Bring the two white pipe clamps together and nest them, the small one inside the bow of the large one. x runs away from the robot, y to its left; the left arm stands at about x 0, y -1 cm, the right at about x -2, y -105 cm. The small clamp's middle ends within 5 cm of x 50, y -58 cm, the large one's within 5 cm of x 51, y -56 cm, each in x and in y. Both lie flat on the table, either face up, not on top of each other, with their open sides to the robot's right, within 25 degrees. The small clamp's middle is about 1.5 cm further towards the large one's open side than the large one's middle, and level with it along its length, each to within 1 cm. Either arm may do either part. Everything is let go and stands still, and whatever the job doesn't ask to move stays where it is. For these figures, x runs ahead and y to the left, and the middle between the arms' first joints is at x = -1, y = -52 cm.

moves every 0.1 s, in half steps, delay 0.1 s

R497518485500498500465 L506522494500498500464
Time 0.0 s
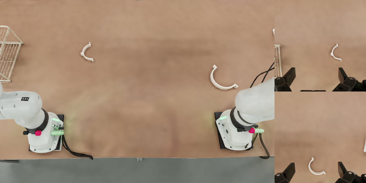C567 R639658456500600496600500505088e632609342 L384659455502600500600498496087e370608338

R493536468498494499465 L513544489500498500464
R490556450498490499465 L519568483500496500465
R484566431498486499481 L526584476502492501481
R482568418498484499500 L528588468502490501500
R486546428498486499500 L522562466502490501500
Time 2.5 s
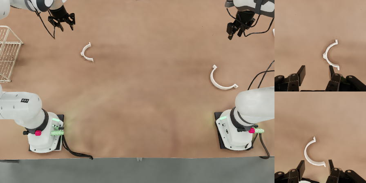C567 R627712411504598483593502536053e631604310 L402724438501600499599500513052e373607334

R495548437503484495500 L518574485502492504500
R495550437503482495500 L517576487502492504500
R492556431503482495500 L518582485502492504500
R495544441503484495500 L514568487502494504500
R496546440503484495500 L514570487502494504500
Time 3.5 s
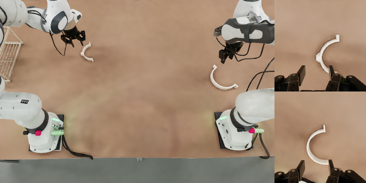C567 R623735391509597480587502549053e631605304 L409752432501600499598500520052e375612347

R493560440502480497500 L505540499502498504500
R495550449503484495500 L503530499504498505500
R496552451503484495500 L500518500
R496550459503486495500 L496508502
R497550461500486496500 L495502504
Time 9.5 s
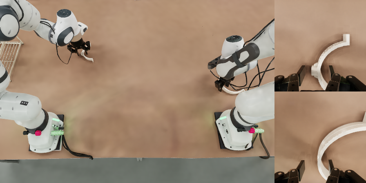C567 R629771366519594471584500554053e628606329 L409774431498600500598502520052e378621362

R507500504497500501460 L498494496500500500460
R504500500497500501460 L498494496500500500460
R501500498497498501464 L498496496500500500464
R501500498497498501480 L499496495500500500480
R501500498497498501488 L499498495500500500481
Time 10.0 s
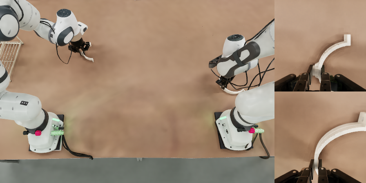C567 R630771367518594471585500553010e629606330 L409774432498600501598502520019e378621362

R501498498498498499493 L499498495498500499481
R501498498500500500493 L499498495
R501498498500500500493
R500498500
hold
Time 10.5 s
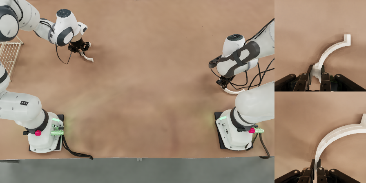C567 R630771367518594470584501553007e629606331 L409773431498600501598502520019e377620361

hold
hold
R500482500 L503484499
R500466500 L503466499
R499438502 L503438499
R496414502 L503414499
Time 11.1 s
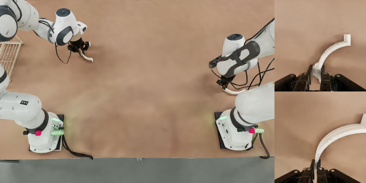C567 R631770367519593469584501554007e629606329 L409771431498600500598502521019e377619360

R494408503506502501493 L503414499
R488412500508502502493 L502422497
R485436498510500503493 L503452495
R483460493507500504493 L503478495
R484480488506502506493 L505496496
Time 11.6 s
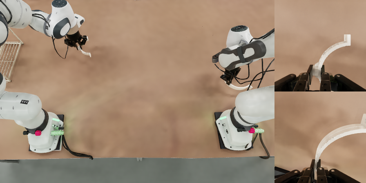C567 R632758369521593469584499554007e629604314 L408757431497600501598503521019e376614351

R483492486504502505493 L506506497
R483496486504502505493 L507506500
R484494488504502505493 L508504502
R486494492504502505493 L508504502
R490492497 L507504504
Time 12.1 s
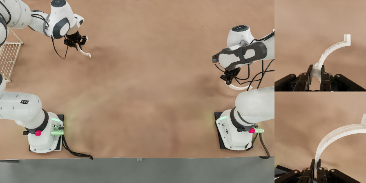C567 R631757367519593469584501554007e629604311 L408757430498600500598502520019e375613350

R496494500 L504504505
L504504505
L504504505
L503504506
L503504506
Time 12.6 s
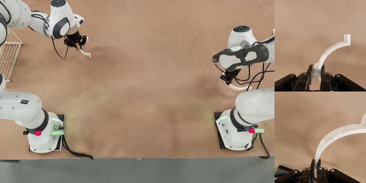C567 R630756367518594471584500554007e630605307 L409757430499600500598502520019e375613350

L503504506
L503502506
L503502506
L501502505
hold
hold
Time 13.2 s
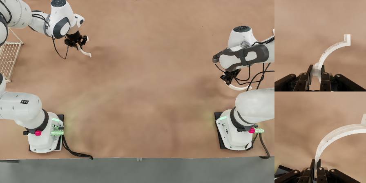C567 R630756367518594471585500553007e630605307 L409758431499600500598501520019e376613350

hold
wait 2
R479502513
R458502524498504499493
R434502538498506499493
R420502546499510497493
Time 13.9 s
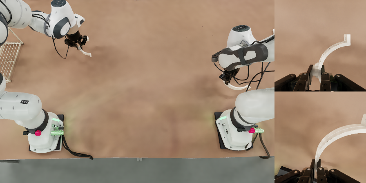C567 R627756368517594471585501553007e630605308 L409758431499600500598501520019e376614351

R411504550498512496493
R433504535496510495493
R433504535496510495493
R431502536496512495493
R419500541496512495493
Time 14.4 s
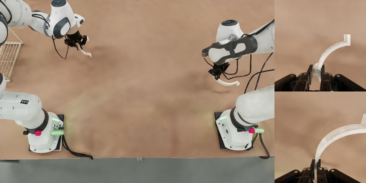C567 R614756376515595471587502549007e627605318 L409758431499600500598501520019e376614351

R432498534496510495493
R427498534496510495493
R423498537496512495493
R416498542496514495493
R430498533496512495493
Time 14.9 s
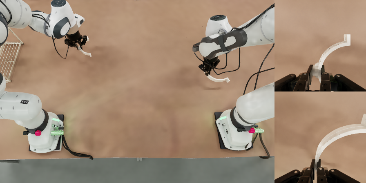C567 R601756383513594470589502545007e624606327 L409758431499600500598501520019e376614351

R427498534496512495493
R423498537496512495493
R416496542498514496493
R430496533498512496493
R426498536498512496493
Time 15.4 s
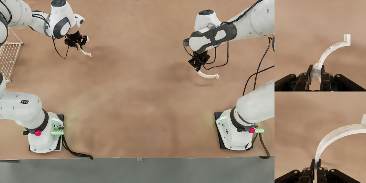C567 R588756390512594469592501539007e620608336 L409758431499600500598501520019e376614351

R423498537495512497493
R413496542495514497493
R429496535495512497493
R426496536498512496493
R422496538498514496493
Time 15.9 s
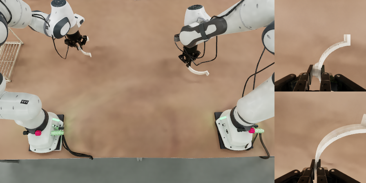C567 R575756397510594468594502535007e616612344 L409758431499600500598501520019e376614351

R413494542498514496493
R427494534498512496493
R425494538495512497493
R422496538495512497493
R414494545498514496493
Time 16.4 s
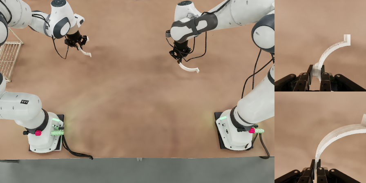C567 R562756404508594468596502529007e612616351 L409758431499600500598501520019e376614351

R428494537498512496493
R425494538498512496493
R423494541498512496493
R415492548498514496493
R429492540498512496493
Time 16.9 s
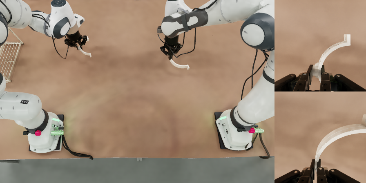C567 R549756411506594467597502524007e607622358 L409758431499600500598501520019e376614351

R426492540498512496493
R424492544498512496493
R415490551498514496493
R429490542498512496493
R427492546498512496493
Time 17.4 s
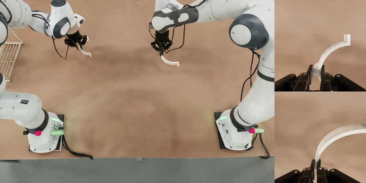C567 R535756417504594466598502518007e601630364 L409758431499600500598501520019e376614351

R424494548498514496493
R416492553499514495493
R432492546500512496493
R430496550500512496493
R428500553500512496493
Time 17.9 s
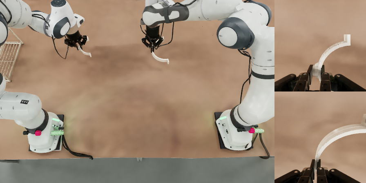C567 R522756424502594465599503513007e595639369 L409758431499600500598501520019e376613351

R422502559500514496493
R437502554500512496493
R438518552501510494493
R443528550501508494493
R448534551501506494493
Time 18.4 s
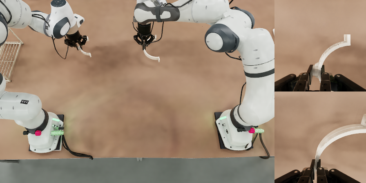C567 R509758430500593464600503509007e588652373 L409758431499600500598501520019e376613350

R454532547503506495493
R469532542504506493493
R483528537504506493493
R495522532504506493493
R502514529506506494493
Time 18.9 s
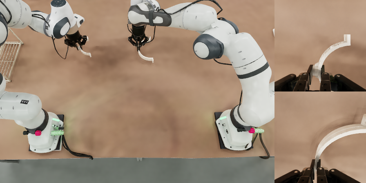C567 R501766433500593463600504508007e582668376 L409758431499600500598501520019e376613350

R506508526507506492493
R508504526507504492493
R507504525507504492493
R508506523507504492493
R509506524507504492493
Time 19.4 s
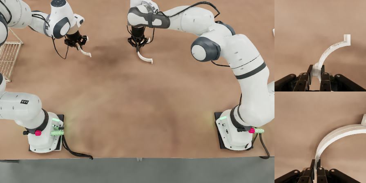C567 R501770434499593463600504507007e581673376 L409758431499600500598501520019e376613350

R510504522506504494493
R510502522506504494493
R510502522506504494493
R510502522506504494493
R510502522506504494493
R510500519506504494493
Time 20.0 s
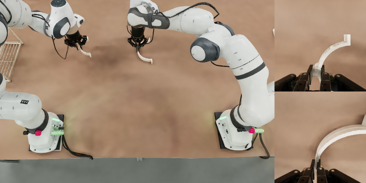C567 R501771434500593463600503507007e581674376 L409758431499600500598501520019e376613350

R507498516503502495493
R505498507
hold
hold
hold
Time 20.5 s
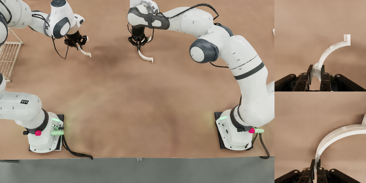C567 R502771437502594465600500506007e581676376 L409758431499600500598501520019e376613350

hold
hold
hold
hold
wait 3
R499498497499500502533
